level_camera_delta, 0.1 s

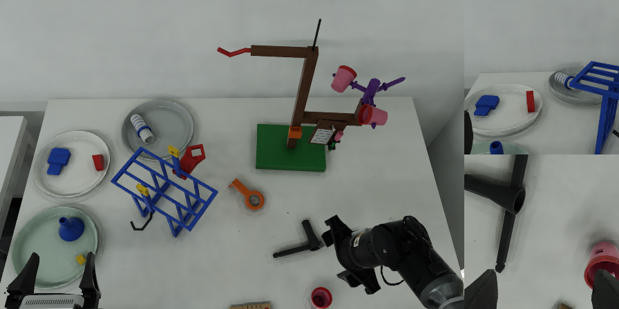R 195 789 223, -20 97 15, 47 23 -85, 56. L -294 713 195, -2 8 100, 100 2 2, 89. Camera 912, 0 87 50, 100 0 0

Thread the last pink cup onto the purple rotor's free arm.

R499528471481519506501 L500500500500500500500
